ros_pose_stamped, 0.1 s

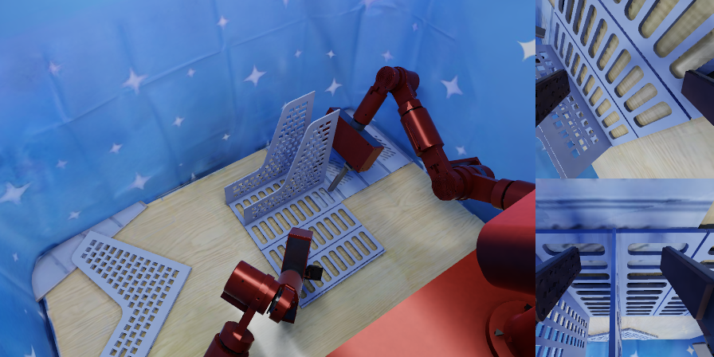R 491 -228 39, 0 46 -89, -100 -1 0, 65. L 334 -39 51, 44 -48 -76, -52 55 -65, 93. Camera 43 229 852, 51 -32 -79, -53 -85 0
right_pose: {position: {x: 0.4911, y: -0.2277, z: 0.0392}, orientation: {x: -0.692, y: 0.681, z: 0.167, w: 0.168}}
right_gripper: {position: 0.0655}
left_pose: {position: {x: 0.3345, y: -0.0387, z: 0.0506}, orientation: {x: -0.345, y: 0.872, z: -0.325, w: 0.126}}
left_gripper: {position: 0.0931}

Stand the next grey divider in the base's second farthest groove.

right_pose: {position: {x: 0.4838, y: -0.2487, z: 0.0488}, orientation: {x: -0.700, y: 0.688, z: 0.134, w: 0.136}}
left_pose: {position: {x: 0.3373, y: -0.0427, z: 0.0566}, orientation: {x: -0.343, y: 0.876, z: -0.316, w: 0.125}}
left_gripper: {position: 0.0940}
